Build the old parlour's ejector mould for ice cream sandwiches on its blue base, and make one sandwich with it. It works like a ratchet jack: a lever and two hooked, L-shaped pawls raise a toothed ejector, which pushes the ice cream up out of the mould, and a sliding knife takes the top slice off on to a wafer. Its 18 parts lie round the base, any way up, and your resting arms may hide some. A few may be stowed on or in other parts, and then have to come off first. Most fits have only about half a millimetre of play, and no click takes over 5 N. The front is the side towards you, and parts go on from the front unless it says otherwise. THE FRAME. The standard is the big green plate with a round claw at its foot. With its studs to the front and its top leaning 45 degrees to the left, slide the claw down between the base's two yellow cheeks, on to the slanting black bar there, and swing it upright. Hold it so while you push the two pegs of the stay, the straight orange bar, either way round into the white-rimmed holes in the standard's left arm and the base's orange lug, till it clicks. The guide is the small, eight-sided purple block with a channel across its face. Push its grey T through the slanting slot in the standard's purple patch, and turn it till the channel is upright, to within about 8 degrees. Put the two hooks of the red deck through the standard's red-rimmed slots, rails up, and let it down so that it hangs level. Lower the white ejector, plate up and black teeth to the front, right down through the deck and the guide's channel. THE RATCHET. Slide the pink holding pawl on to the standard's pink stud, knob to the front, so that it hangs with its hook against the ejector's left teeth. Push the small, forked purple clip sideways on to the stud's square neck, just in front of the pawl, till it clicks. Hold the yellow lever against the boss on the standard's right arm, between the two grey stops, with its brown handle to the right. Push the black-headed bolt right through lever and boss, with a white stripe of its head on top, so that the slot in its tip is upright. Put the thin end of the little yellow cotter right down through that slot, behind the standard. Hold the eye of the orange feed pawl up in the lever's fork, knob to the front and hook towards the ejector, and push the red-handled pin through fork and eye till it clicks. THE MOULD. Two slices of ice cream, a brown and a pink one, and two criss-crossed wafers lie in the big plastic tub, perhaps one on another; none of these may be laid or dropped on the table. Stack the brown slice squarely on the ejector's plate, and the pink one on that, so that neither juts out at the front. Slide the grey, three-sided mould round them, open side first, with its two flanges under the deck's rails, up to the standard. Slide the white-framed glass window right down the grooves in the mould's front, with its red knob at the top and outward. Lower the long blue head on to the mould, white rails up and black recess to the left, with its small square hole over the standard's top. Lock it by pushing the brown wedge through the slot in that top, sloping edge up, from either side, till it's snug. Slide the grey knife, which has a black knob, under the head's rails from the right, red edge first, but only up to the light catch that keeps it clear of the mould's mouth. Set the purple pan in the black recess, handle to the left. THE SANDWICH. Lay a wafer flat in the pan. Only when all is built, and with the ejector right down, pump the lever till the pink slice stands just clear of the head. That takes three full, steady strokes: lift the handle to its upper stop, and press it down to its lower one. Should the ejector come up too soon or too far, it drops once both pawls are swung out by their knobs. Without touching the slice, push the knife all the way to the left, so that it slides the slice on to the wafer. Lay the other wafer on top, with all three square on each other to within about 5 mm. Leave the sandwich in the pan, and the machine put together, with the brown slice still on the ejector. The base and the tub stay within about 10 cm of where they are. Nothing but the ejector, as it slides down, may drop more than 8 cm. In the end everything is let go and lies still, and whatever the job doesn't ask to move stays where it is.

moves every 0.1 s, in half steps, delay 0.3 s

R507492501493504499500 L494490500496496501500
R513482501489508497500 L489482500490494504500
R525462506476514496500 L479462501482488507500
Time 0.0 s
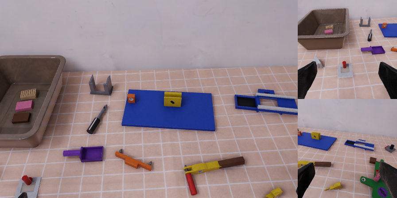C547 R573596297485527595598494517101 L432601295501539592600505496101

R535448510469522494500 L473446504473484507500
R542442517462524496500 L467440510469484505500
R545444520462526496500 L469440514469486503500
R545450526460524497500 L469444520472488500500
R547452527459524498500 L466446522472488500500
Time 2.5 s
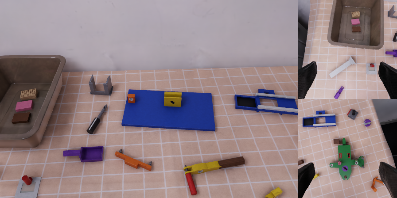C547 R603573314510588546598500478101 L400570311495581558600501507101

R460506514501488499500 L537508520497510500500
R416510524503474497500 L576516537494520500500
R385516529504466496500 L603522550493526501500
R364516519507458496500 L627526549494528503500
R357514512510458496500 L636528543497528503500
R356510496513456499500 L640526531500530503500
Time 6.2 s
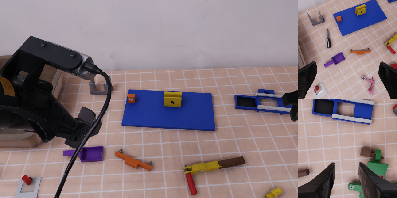C547 R584607339503597524600497496035 L467578318527581551588501452101

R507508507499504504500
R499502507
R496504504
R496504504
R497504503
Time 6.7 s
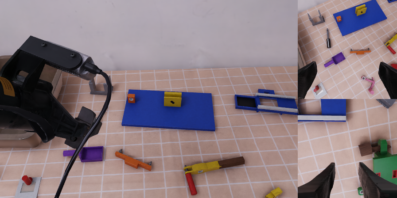C547 R597616341503599516599499485035 L467578318527581551588501452101

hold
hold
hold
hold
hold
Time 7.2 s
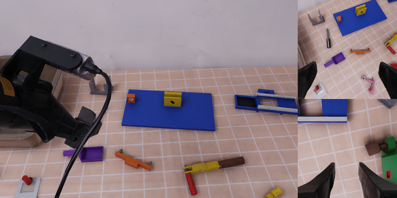C547 R596617341502599516599500484035 L467578318527581551588501452101

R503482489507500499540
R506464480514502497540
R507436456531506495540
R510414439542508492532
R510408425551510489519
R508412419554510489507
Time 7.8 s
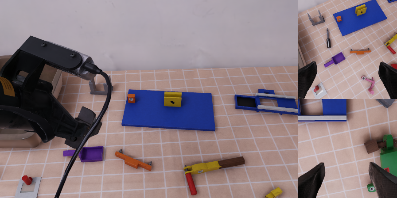C547 R597614339503598520599500483075 L467578318527581551588501452101

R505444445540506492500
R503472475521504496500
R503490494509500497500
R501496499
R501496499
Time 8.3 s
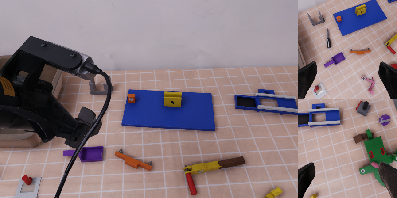C547 R598598326510588547597501478100 L467578318527581551588501452101

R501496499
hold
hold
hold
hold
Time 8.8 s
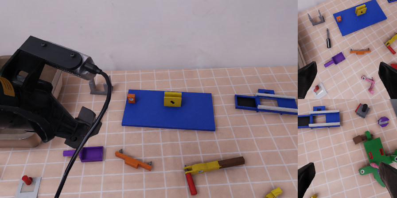C547 R598598326511587549598501478100 L467578318527581551588501452101

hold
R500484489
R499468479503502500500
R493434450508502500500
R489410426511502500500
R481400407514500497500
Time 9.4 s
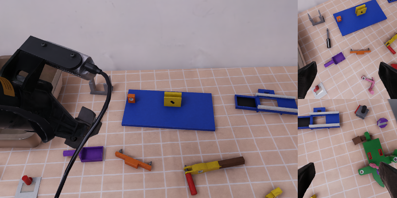C547 R598596325511586550597500478100 L467578318527581551588501452101

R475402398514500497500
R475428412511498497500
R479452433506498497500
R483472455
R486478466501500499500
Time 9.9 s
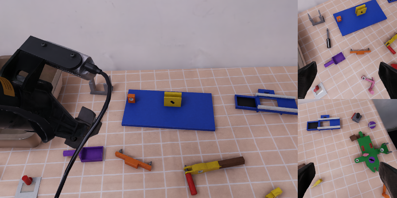C547 R596578309514580559597501476100 L467578318527581551588501452101

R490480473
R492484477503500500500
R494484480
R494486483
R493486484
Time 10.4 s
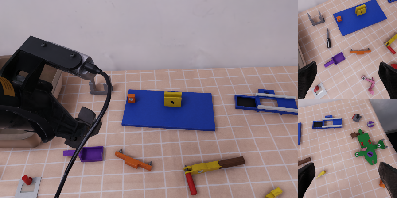C547 R593573301514577562597501477100 L467578318527581551588501452101

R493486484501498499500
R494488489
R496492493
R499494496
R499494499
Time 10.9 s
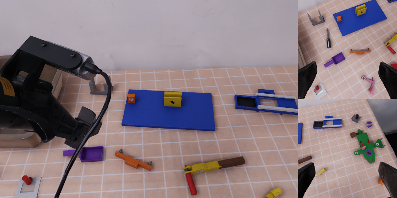C547 R592571297515576563597500477100 L467578318527581551588501452101

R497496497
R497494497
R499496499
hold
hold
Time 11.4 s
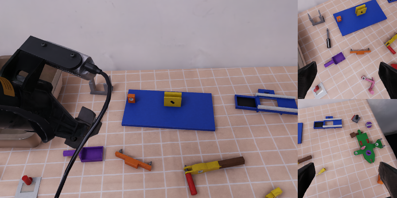C547 R592570297515576564597500478100 L467578318527581551588501452101

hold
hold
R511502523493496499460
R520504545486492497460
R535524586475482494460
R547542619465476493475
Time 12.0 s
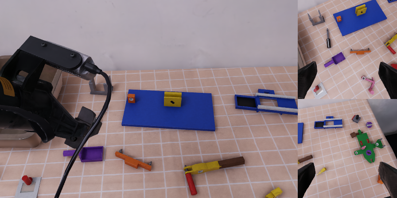C547 R592569297514576564598500478093 L467578318527581551588501452101

R554564635462472493488
R554578635463470491500
R550598625465470493500
R545610616468470493500
R540622603469470494500
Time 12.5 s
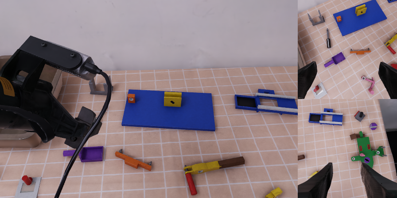C547 R599577316508588547600495492043 L467578318527581551588501452101

R538632595469470494500
R532644581470470496500
R528650571472470497500
R517602543480478497500
R510552521490486496500
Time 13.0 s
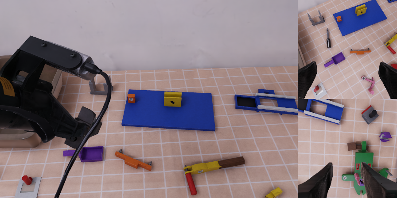C547 R607601338501597525599495513042 L467578318527581551588501452101

R504514507499494496500
R501502504
R500504503
R501504501
R500504500
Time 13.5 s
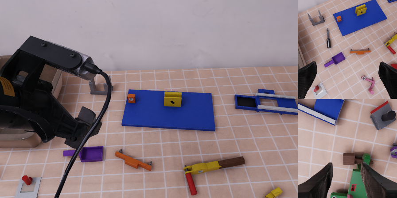C547 R610616345499599515597498524042 L467578318527581551588501452101

R500504500
R501504499
R500504497
R500504497
R500504497
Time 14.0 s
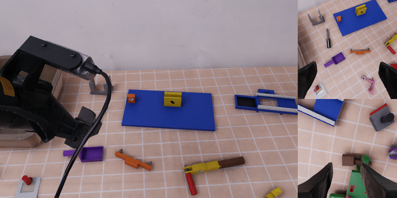C547 R610616346500599516597496525042 L467578318527581551588501452101

R500504497
R500504497
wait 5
R500514503
R501530507501502499500
R501542507
R500542508
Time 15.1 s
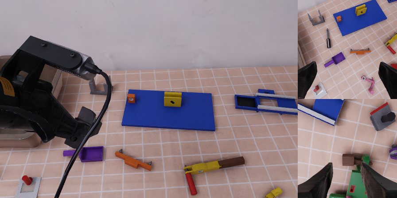C547 R610617345500599516597496525042 L467578318527581551588501452101

R500534508
R499526507
R500516506
R499514504
R497514506
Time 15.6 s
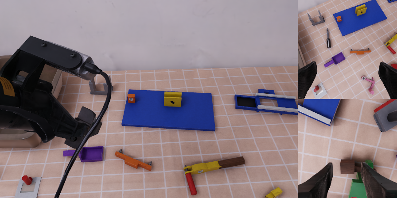C547 R610625346501599516597495525042 L467578318527581551588501452101

R497516506
R496518504
R497514503
R497508503
R497502503
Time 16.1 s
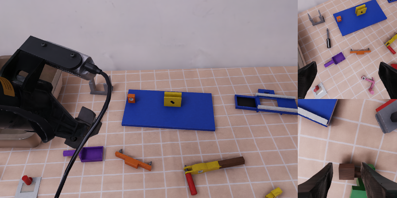C547 R611628347501599516597495525042 L467578318527581551588501452101

R497500503
R496500501
R496500501501502499473
R496500501501502499473
R499498501500502500486
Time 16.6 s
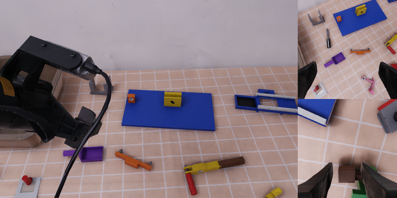C547 R611630347501599516597495525042 L467578318527581551588501452101

R500498500500500500492
R500498500500500500492
R499498501500500500492
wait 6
R493500499
R489500497
R479500496
R468500493
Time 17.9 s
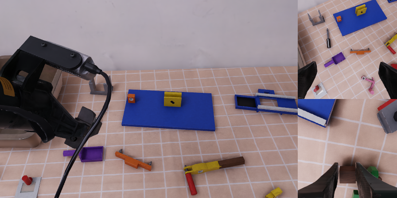C547 R611630347501599516597495523025 L467578318527581551588501452101

R463498491
R463494491
R473478493
R480462494
R482448487499490499490
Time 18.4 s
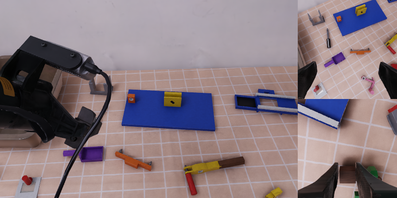C547 R606630347501599516597495524025 L467578318527581551588501452101

R482440482497482497490
R470454467493460496490
R459470456490442493490
R451492439484426493490
R445508428482418493490
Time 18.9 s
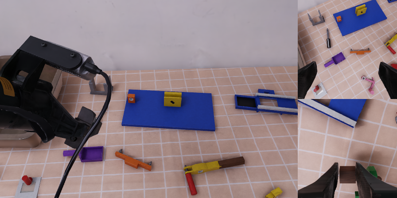C547 R600624344500599514596496529025 L467578318527581551588501452101

R451518428482420493490
R459522433484428496490
R473534453489448497490
R487544470494464497490
R494530486499482499490
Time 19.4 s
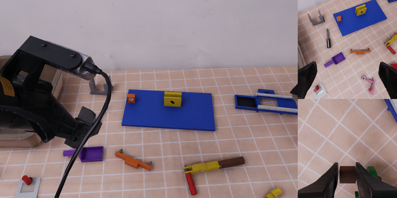C547 R590624332499600503570499571025 L467578318527581551588501452101

R500518497501490499490
R503508500
R503504500
R501504499
R501504499
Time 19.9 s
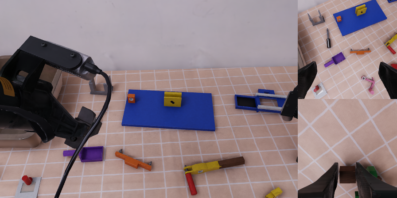C547 R587629327499600499556502583025 L467578318527581551588501452101

R501504499
hold
hold
hold
hold
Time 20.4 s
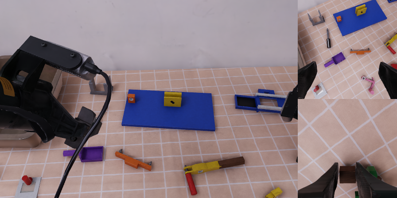C547 R587630327499600499555501584025 L467578318527581551588501452101

hold
R500504500
R500506500
R501508501
R503508500
R501510501
R501514499
R501514499
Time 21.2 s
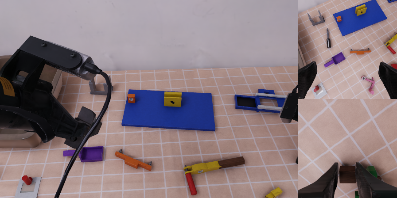C547 R587631327499600499555501584025 L467578318527581551588501452101

R500512497
R500510494
R500510494
R500510494
R500508494
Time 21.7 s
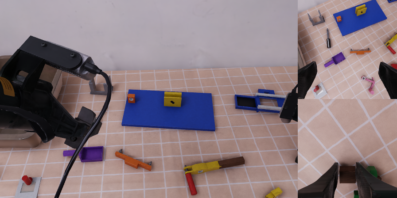C547 R587631328500600501554500584025 L467578318527581551588501452101

R500500500500500500490
hold
hold
hold
hold
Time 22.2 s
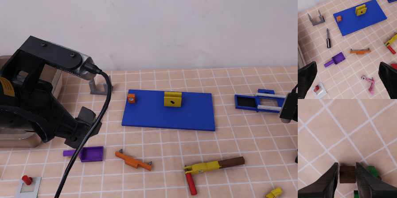C547 R587631328500600501554500584025 L467578318527581551588501452101

hold
R500500500500500500514
R500500500500500500514
R500500500500500500509
R500496503
R500494503
R500494503
R500496503
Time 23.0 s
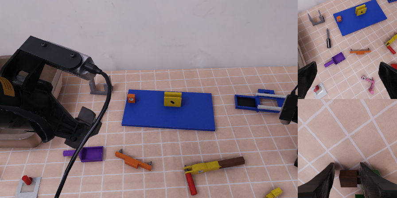C547 R587632327500600499554501584037 L467578318527581551588501452101

R500496503
R500490503
R500484503
R501466501
R501448504
R500430503
R500422500
R501444499
R500468497
R501486499
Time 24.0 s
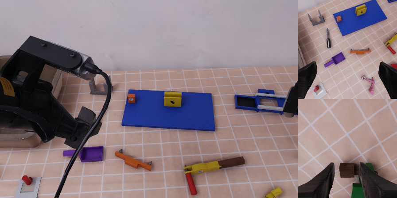C547 R587625328500600501554500584037 L467578318527581551588501452101

R500490500
R501490501
R501490501
R501492501
R501496501
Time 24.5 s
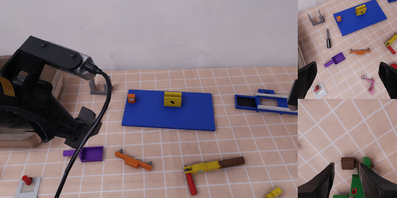C547 R587620327500600500554500584037 L467578318527581551588501452101

hold
hold
hold
R510496507503512503529
R518492513506524503529
R538488524510550507516
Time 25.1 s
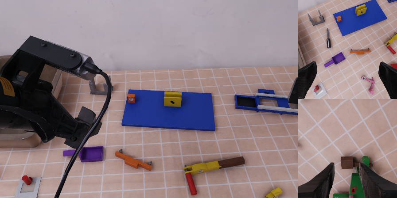C547 R587619328500600501554500584037 L467578318527581551588501452101

R552484530513568510500
R563484533514582514500
R565488532513584516500
R569492530514586517500
R573494529513586518500
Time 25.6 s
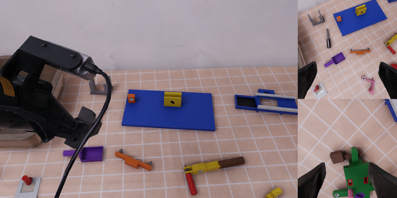C547 R595617331499600505574497567066 L467578318527581551588501452101

R576494526514586520500
R580494525515586518500
R583494519515584518500
R585496515515584518500
R576506509511576520500
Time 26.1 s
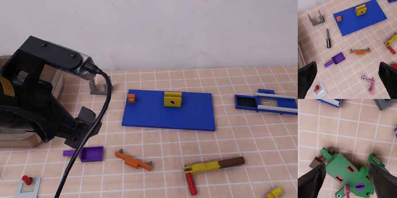C547 R611613335496599516599502513066 L467578318527581551588501452101

R568518503508570520500
R550538496500556520500
R537554492496546521500
R518544496497528514500
R507526501500514508500
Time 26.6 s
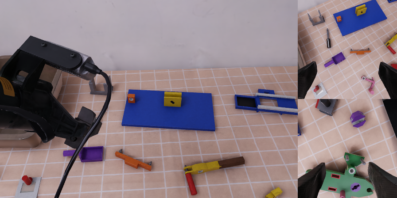C547 R627612335497597524591513460066 L467578318527581551588501452101

R500514508501506504500
R499512507
R499510507
R499510507
R499508507
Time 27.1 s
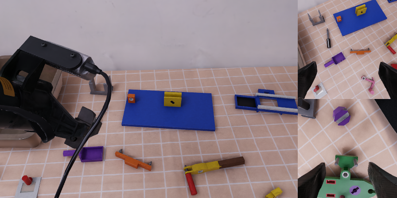C547 R631617333494597522583517447066 L467578318527581551588501452101

R500504506
hold
hold
hold
hold
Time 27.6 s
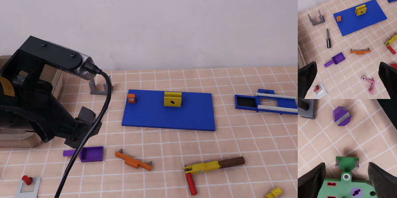C547 R630618334493597522582518446066 L467578318527581551588501452101

R496516501491500506500
R493532501480500511500
R487542499476498513500
R484542493476498513500
R486536489479496510500
R490528490483496508500
R494516489487496504500
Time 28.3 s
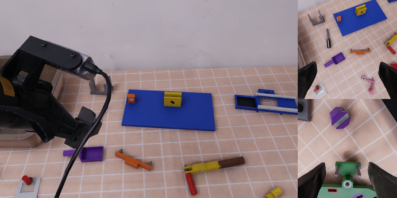C547 R630623336489598517580519443066 L467578318527581551588501452101

R494514489489496503500
R493514490489496503500
R493518490489496503500
R493518490487496504500
R493514490490496504500
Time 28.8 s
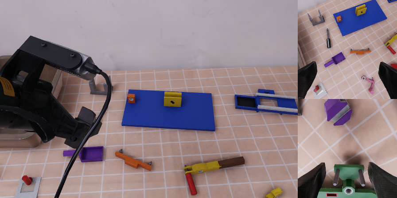C547 R629628336484598509580518442066 L467578318527581551588501452101

R496508490491496503500
R496504490494496500500
R496502490
R496500490
R497500489494498500474
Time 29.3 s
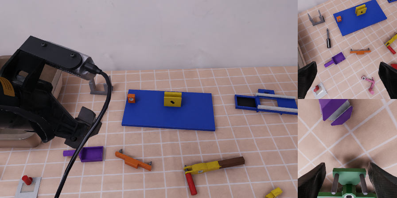C547 R628631336482598505579518442066 L467578318527581551588501452101

R497500489494498500474
R497500491496498501486
R496500493497498500491
R497500494497498500491
R497500497499498501491
